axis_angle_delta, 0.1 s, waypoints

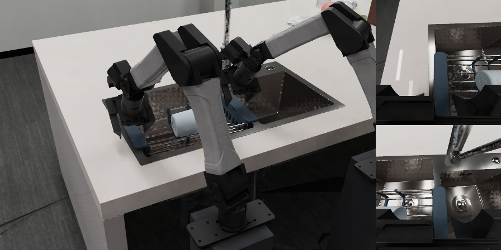R 454 -42 30, 62 -8 -78, -9 -100 3, 73. L 444 332 21, 58 -6 -81, -7 -100 2, 73. Camera -549 622 723, 75 -36 -55, -43 -90 0

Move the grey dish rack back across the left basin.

right position: 0.3 0.1 -1.2; rotation: 0.44 0.20 0.88 2.7
left position: 1.5 -0.1 0.1; rotation: 0.17 -0.81 0.56 2.5
